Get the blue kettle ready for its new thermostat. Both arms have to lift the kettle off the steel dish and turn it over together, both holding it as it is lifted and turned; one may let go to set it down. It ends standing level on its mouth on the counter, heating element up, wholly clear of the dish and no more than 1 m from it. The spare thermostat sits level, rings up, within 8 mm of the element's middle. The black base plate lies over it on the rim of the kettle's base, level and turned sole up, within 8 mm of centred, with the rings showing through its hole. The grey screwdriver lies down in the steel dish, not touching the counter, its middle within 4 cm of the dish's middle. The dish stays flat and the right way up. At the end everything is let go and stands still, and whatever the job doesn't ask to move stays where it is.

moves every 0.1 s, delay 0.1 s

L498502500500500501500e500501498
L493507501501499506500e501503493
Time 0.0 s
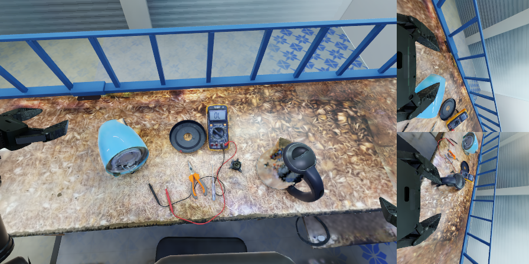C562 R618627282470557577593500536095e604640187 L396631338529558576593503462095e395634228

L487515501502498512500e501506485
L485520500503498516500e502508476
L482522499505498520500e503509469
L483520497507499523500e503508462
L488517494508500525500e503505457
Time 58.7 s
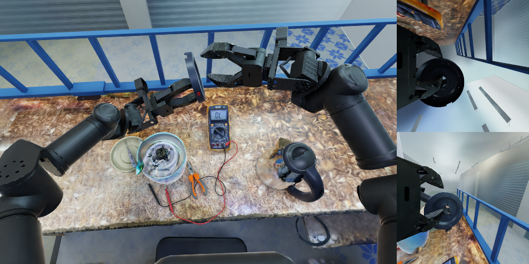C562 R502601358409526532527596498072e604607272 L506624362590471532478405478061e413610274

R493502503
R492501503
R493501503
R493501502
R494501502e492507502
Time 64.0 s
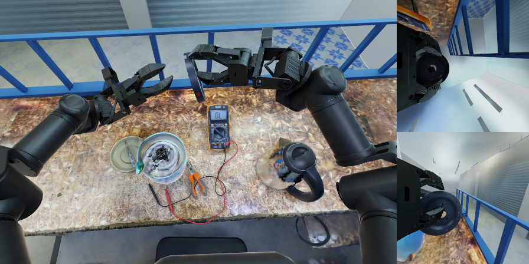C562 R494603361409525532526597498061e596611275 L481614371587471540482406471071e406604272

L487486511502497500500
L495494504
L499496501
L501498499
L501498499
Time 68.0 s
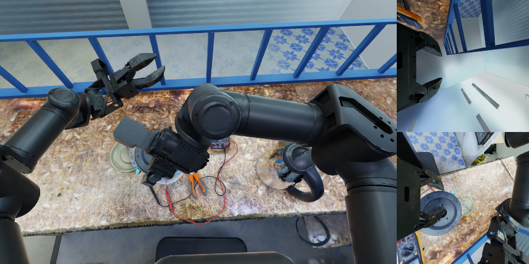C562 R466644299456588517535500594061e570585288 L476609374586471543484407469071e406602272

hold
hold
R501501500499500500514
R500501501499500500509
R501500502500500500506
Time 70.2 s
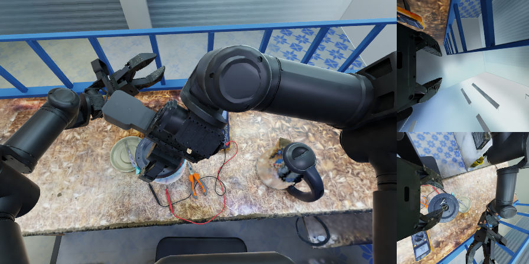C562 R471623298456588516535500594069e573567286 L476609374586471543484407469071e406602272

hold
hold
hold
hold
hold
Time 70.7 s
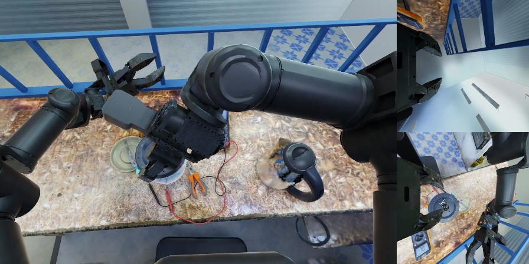C562 R471623298456588517535500594069e573567286 L476609374586471543484407469071e406602272

hold
hold
hold
hold
hold
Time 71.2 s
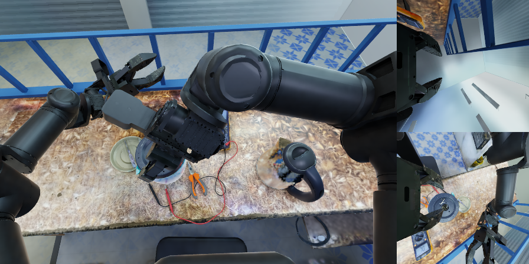C562 R471623298456588517535500594069e573567286 L476609374586471543484407469071e406602272

done
